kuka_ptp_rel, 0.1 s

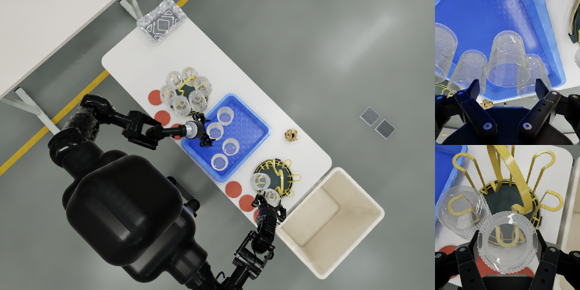R joints -10 -54 73 91 -124 21 14, 335 -355 171, 59 17 -79, 30 -95 1, 69. L joints -26 18 -16 -85 122 -16 27, 357 36 125, 46 -26 -85, 49 87 0, 87. Camera 211 -150 1388, 9 9 -99, 72 -70 0

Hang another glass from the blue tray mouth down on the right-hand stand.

R: PTP_REL {A1 0.03, A2 0.13, A3 -0.11, A4 -0.15, A5 -0.15, A6 -0.15, A7 0.02}
R: GRIP(55.2)
L: GRIP(87.4)
